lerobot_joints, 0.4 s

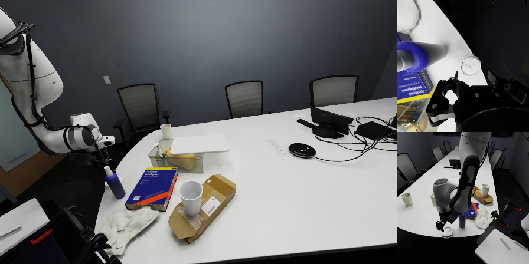R joints 26 41 7 -126 -21 165 37, 418 310 76, -2 1 -100, -23 97 1, 87. Camera 205 -480 590, 72 52 -46, 54 -84 -11
{"j1.pos": 25.7, "j2.pos": 41.2, "j3.pos": 7.0, "j4.pos": -125.6, "j5.pos": -20.6, "j6.pos": 165.4, "j7.pos": 36.7, "grip.pos": 100}

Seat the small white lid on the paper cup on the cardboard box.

{"j1.pos": 28.8, "j2.pos": 43.6, "j3.pos": 4.3, "j4.pos": -124.2, "j5.pos": -21.6, "j6.pos": 167.0, "j7.pos": 38.7, "grip.pos": 100}
